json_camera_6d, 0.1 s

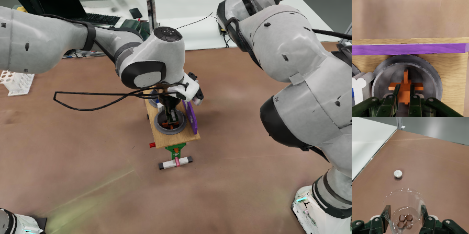R 386 -348 894, 59 24 77, 47 67 -57, 51. L -21 10 817, -1 61 79, 24 77 -59, 18. Camera 857, 0 -62 -79
{"right": {"position": [0.386, -0.348, 0.894], "rotation": [0.655, -0.703, -0.278, 0.473, 0.668, -0.574], "gripper": 0.051}, "left": {"position": [-0.021, 0.010, 0.817], "rotation": [0.970, -0.186, 0.154, 0.242, 0.769, -0.591], "gripper": 0.018}}

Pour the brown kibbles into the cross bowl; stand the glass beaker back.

{"right": {"position": [0.386, -0.348, 0.894], "rotation": [0.654, -0.703, -0.277, 0.474, 0.667, -0.574], "gripper": 0.011}, "left": {"position": [-0.018, 0.012, 0.819], "rotation": [0.971, -0.186, 0.154, 0.241, 0.767, -0.595], "gripper": 0.000}}
